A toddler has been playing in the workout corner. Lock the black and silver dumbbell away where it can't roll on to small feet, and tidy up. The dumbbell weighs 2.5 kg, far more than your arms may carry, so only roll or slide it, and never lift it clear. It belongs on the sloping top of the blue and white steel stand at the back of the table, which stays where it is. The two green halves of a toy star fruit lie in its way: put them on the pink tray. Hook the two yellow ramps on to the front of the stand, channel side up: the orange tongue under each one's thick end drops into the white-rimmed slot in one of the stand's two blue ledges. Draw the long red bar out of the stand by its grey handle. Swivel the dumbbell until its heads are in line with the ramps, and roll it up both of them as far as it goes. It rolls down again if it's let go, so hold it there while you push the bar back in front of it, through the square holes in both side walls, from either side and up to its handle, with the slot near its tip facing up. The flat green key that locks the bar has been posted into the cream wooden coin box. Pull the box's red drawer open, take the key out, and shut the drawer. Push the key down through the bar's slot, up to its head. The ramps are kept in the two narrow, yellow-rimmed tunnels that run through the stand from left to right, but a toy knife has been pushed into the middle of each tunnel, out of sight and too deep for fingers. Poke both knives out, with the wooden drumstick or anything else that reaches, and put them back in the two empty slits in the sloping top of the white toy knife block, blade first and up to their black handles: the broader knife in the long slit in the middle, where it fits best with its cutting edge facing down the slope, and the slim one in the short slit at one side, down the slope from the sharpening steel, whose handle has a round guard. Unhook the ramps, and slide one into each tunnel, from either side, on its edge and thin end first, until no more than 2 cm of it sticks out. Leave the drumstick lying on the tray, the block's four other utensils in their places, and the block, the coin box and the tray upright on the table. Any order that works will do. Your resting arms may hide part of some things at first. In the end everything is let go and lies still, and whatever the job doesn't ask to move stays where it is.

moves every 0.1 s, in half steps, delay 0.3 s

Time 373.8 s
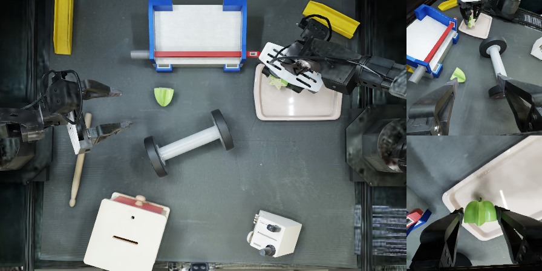C588 R550708293499600500586501449044 L462673271586548520532480407061

R506514500
R506512500
R504508499
R504508499
R506508500
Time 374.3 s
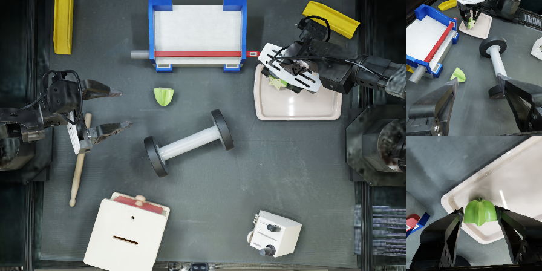C588 R550710293499600500586501449044 L462673271586548520532480407061

R504508499
hold
hold
hold
hold
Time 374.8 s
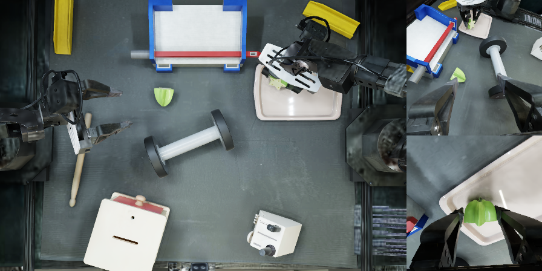C588 R550711293499600499586500448044 L462673271586548520532480407061

hold
R500500500500500500518
R500498500500500500518
R500498500500500500513
hold
hold
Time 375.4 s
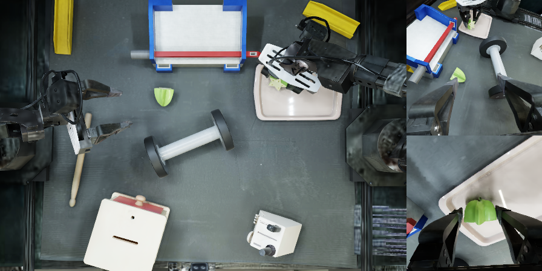C588 R551711293500600499586500448059 L462673271586548520532480407061

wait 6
R499476501
R499454501
R497436503
R494430503
R494452503
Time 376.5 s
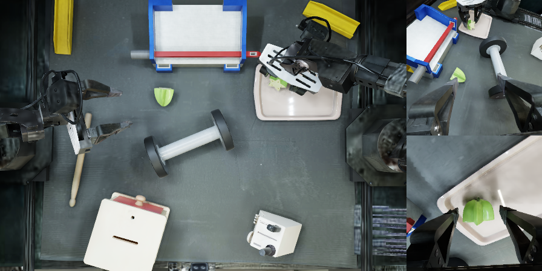C588 R551708292501600498586499448060 L462673271586548520532480407061

R493474504
R493490504
R493492504
R493492504
R493492504
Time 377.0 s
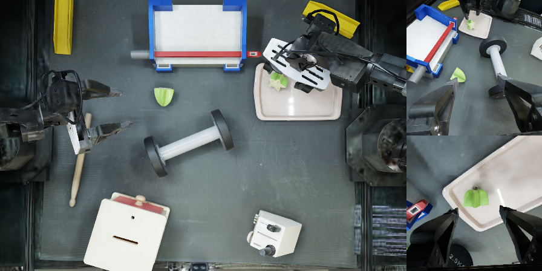C588 R551700292501600498586499448060 L462673271586548520532480407061

R496494504
R497498503
hold
hold
hold
L499500510500496500500
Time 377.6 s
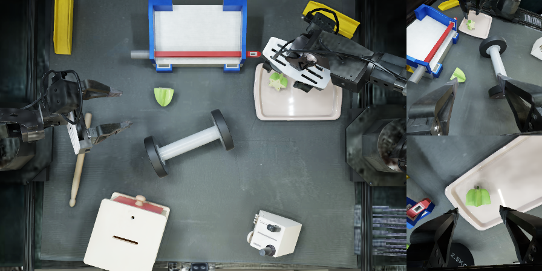C588 R551700293500600499586500449060 L462673271586548520532480407061

L496502535501486504500
L487504572503472508500
L476510612503456514500
L457512639501444521500
L432522653499434530500
L408532651491428534500
L385540637483428540500
L368546614473430541500
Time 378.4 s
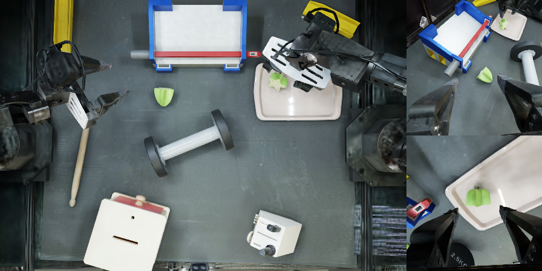C588 R551700293500600499586500448060 L455677294567558546563489423061

L361548585463434540500
L363550552453438535500
L376546523448446527500
L395538500445454518500
L419528487446462508500
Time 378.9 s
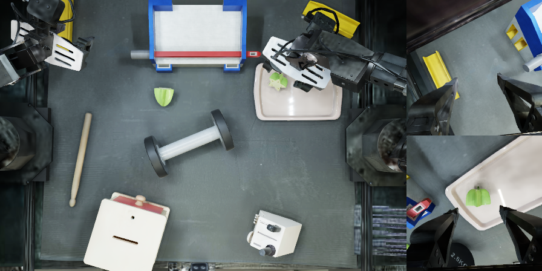C588 R551700293500600499586500448060 L426688317516583553594504466061

L442518479451470501500
L462508479459478496500
L477502483469484494500
L489498492480490494500
L497496497492496497500
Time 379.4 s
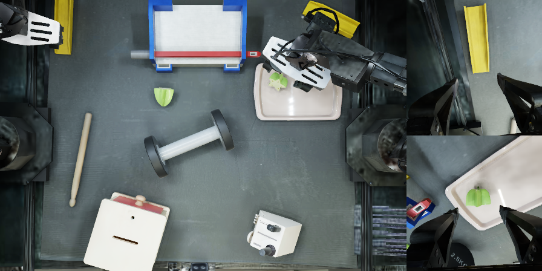C588 R551700293500600499586500448060 L407696314498598518600504491061

L500494503
L501494504
L501494504
L501494504
L500496503
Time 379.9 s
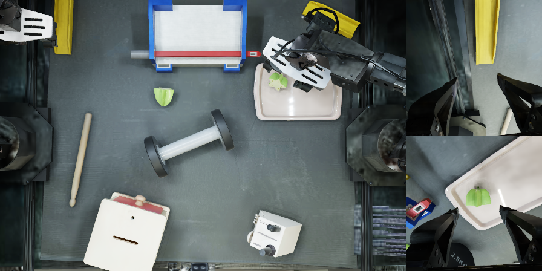C588 R551700293500600499586500448060 L406696313499600509600501495061

L500496503
L500496503
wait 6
R499454499
R500410497
R500376500
R499368501
R499368501
R499368501
R500368503
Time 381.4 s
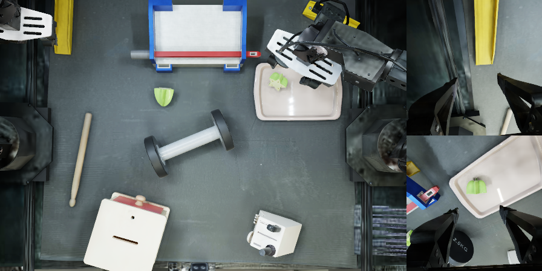C588 R551682293500600499586499449060 L406696313499600509600501495061

R501368501
R500414500
R500458500
R500488503
R497494503
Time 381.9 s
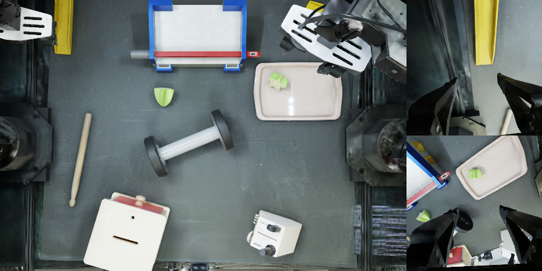C588 R551656293500600499586499449060 L406696313499600509600501495061

R497496503
R499496501
hold
hold
hold
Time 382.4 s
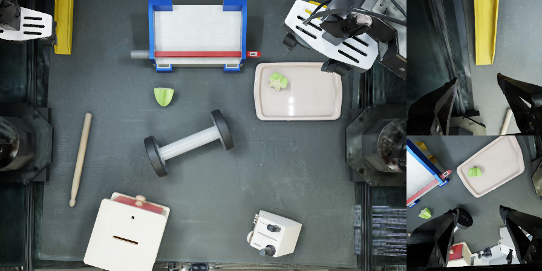C588 R551655293500600499586500449060 L406696313499600509600501495061

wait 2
R492500503
R472500508500498500500
R442506516501492499500
R409516517500486497500
R378524514499478499500
R357538510499474499500
R343552501500472500500
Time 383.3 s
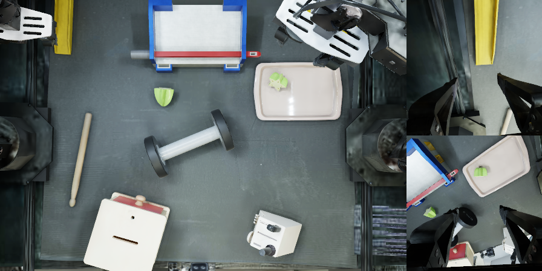C588 R543654296499600500587501451060 L406696313499600509600501495061

R336566491500470500500
R335580479500468500500
R340592467500468500500
R353600457501470501500
R371600448501472501500
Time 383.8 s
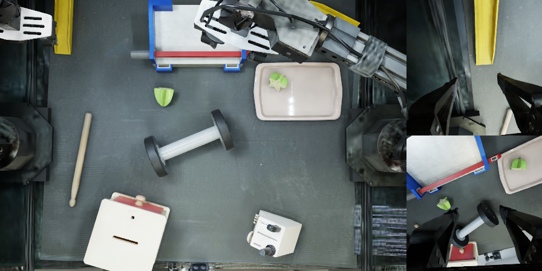C588 R509666298500600499595500468060 L406696313499600509600501495061

R393594443501474501500
R415582446501478501500
R439564456501482501500
R460536469501488501500
R482512482501494501500
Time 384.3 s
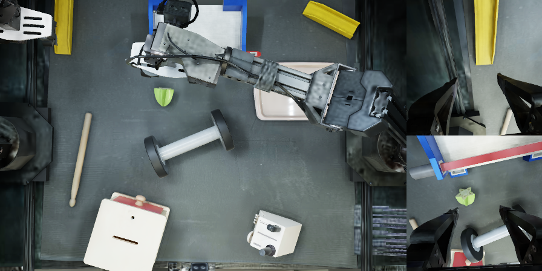C588 R483689289500600499599500486060 L406696313499600509600501495061

R493496490
R496490493
R496490493
R496492493
R497492494
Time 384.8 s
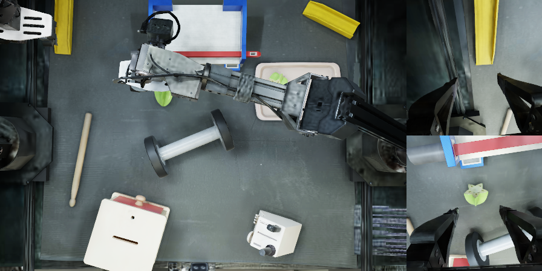C588 R479695286500600499600499490060 L406696313499600509600501495061

R497494494
R499496493
R500494494
R500494497
R501494499
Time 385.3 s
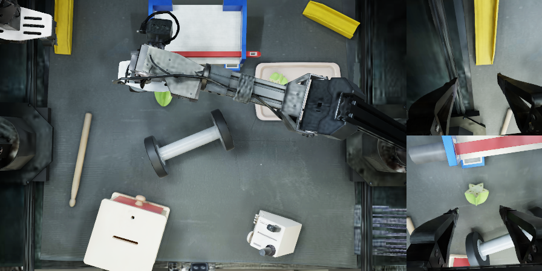C588 R478695285500600499600500491060 L406696313499600509600501495061

R501494499
R501494501
R501494501
R500494500
R501496501
hold
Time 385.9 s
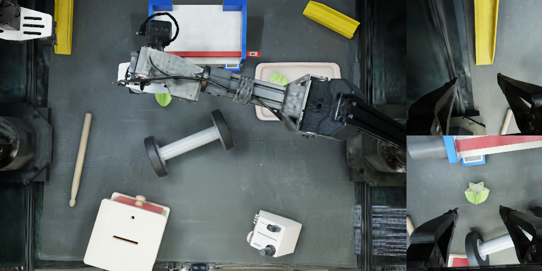C588 R478695285500600500600500491060 L406696313499600509600501495061

hold
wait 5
R499512501
R499524501
R499532499
R500534500
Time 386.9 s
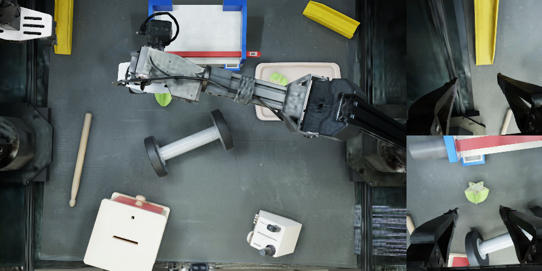C588 R478695285500600500600500491060 L406696313499600509600501495061

R500530500
R500528500
R500528500
R501528499
R500524500
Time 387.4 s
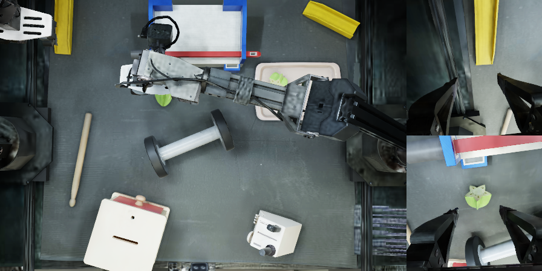C588 R478700285499600500600501491060 L406696313499600509600501495061

R500522500
R503522500
R501526499
R503526500
R503524500
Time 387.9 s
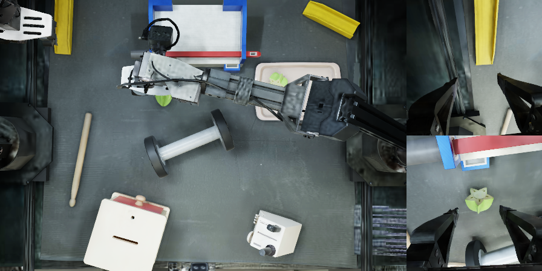C588 R478703285499600500600501491060 L406696313499600509600501495061

R503524497
R501524499
R503526500
R503528500
R503528497
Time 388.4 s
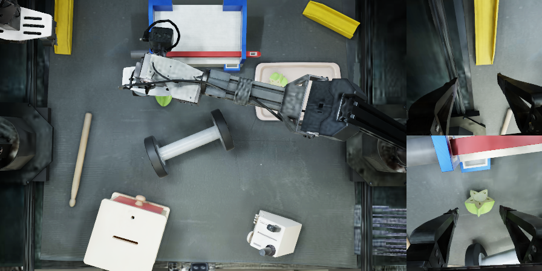C588 R477705285498600500600502491060 L406696313499600509600501495061

R504530499
R503528497
R506534497
R503534497
R504534496
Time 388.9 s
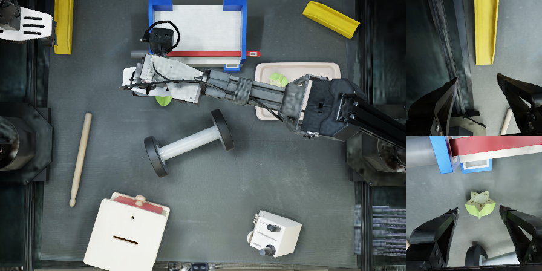C588 R477706285497600500600503491060 L406696313499600509600501495061

R504532499
R504528499
R507528499
R507526499
R504524499
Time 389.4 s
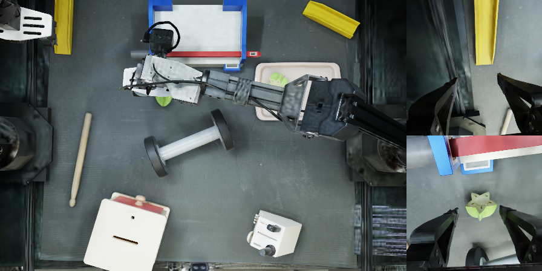C588 R477707285497600500600503491060 L406696313499600509600501495061

R504520499
R500512497
R500504500
hold
hold
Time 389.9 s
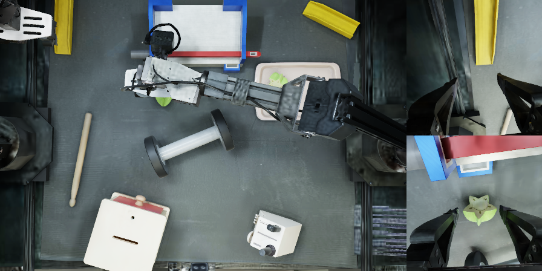C588 R478711285500600500600500491060 L406696313499600509600501495061

hold
hold
hold
hold
hold
hold
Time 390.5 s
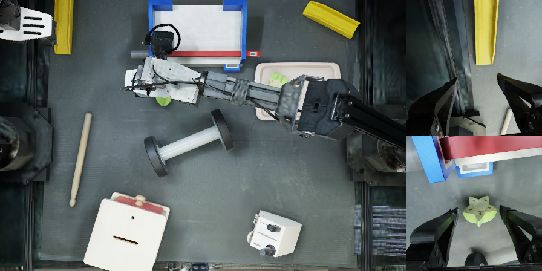C588 R478711285499600500600501491060 L406696313499600509600501495061

R500500500500498500465
R501502499500498500465
R500500497499498501478
R500502500500500500479
R501500501500500500479
R504500501500500500479
hold
